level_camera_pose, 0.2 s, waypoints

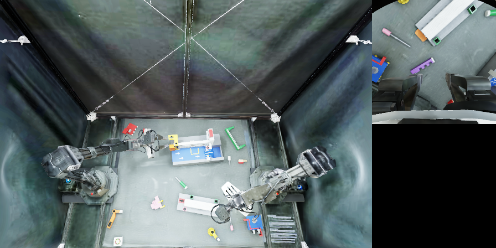R 244 1037 120, -3 99 12, -64 -12 76, 35. L -77 1070 405, 90 36 23, -21 -10 97, 29. Camera 1219, 3 90 43, 100 -3 0
R561759280497599512436488576035 L481767351590536523479490597029

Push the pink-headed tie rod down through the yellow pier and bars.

R560769267500597522415488552033 L481760354583542537468481593029
